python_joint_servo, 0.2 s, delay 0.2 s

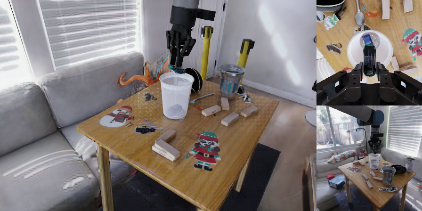R joints -193 -69 87 -110 -82 106, 657 19 203, 6 12 -99, -88 48 0, 25. Camera 336 594 431, 48 -71 -52, -83 -56 0
arm.servo_j([-3.370, -1.198, 1.513, -1.918, -1.437, 1.845])
arm.gripper.move(0.025)

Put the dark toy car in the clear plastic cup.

arm.servo_j([-3.371, -1.152, 1.597, -2.047, -1.438, 1.843])
arm.gripper.move(0.000)
